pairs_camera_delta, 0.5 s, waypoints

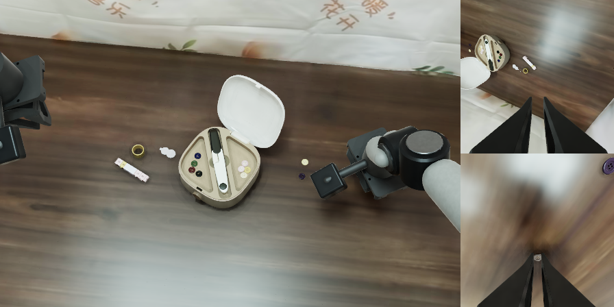R 229 49 1197, 0 41 91, -38 -84 38, 9. L -259 -46 999, 29 43 86, -95 27 19, 14. Camera 1118, 0 -42 -91

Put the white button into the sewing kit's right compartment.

R: position x=-108 y=-38 z=-49 rotation rx=+6.4 ry=+3.9 rz=-2.3 grip=-3 | L: position x=+0 y=+0 z=+0 grip=+1
